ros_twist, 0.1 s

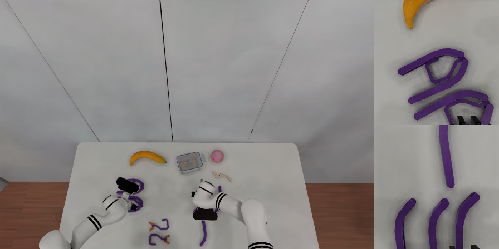R 425 -102 51, 24 -1 -97, 4 100 0, 27. L 386 227 45, 26 0 -97, -39 -91 -11, 15. Camera 67 -22 1351, 50 -1 -87, -1 -100 1

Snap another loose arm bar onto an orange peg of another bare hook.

right_twist: {linear: {x: 0.000, y: 0.000, z: 0.000}, angular: {x: 0.00, y: 0.00, z: 0.00}}
right_gripper: {position: 0.026}
left_twist: {linear: {x: -0.041, y: -0.115, z: -0.002}, angular: {x: 0.49, y: 0.08, z: -1.69}}
left_gripper: {position: 0.015}
